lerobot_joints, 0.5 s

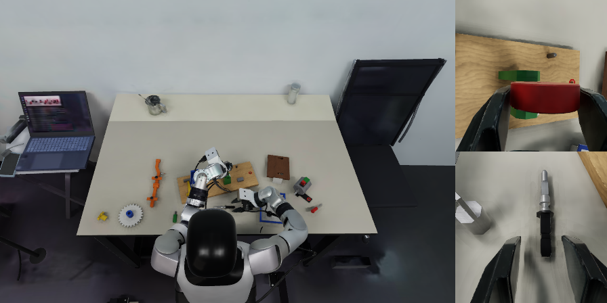R joints -47 -49 56 26 33 -7 60, 269 -71 22, -4 79 -61, 100 5 0, 33. L joints -67 -10 8 29 -73 49 71, 401 -33 110, 57 -27 -78, 23 -86 46, 47. Camera -180 -18 1068, 57 -2 -82, 0 -100 2
{"right_j1.pos": -46.6, "right_j2.pos": -49.3, "right_j3.pos": 55.7, "right_j4.pos": 25.6, "right_j5.pos": 33.1, "right_j6.pos": -7.3, "right_j7.pos": 60.0, "right_grip.pos": 41, "left_j1.pos": -66.7, "left_j2.pos": -9.8, "left_j3.pos": 8.0, "left_j4.pos": 29.2, "left_j5.pos": -73.4, "left_j6.pos": 49.0, "left_j7.pos": 70.8, "left_grip.pos": 59}

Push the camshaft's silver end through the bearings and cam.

{"right_j1.pos": -46.9, "right_j2.pos": -45.4, "right_j3.pos": 56.8, "right_j4.pos": 27.5, "right_j5.pos": 30.9, "right_j6.pos": -7.0, "right_j7.pos": 57.2, "right_grip.pos": 41, "left_j1.pos": -66.7, "left_j2.pos": -9.8, "left_j3.pos": 8.0, "left_j4.pos": 29.2, "left_j5.pos": -73.4, "left_j6.pos": 49.0, "left_j7.pos": 70.8, "left_grip.pos": 5}
